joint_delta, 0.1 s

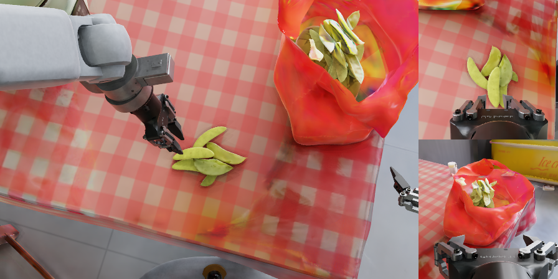R joints -121 73 71 136 21 -33 -38, 300 -338 177, 79 22 -58, 26 -96 -1, 102. L joints 145 61 -64 -94 -74 14 36, 361 68 51, -24 -38 -89, -97 4 25, 30. Camera 96 14 1021, 27 0 -96, 0 -100 0

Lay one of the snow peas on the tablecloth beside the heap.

L503507495498497504493499
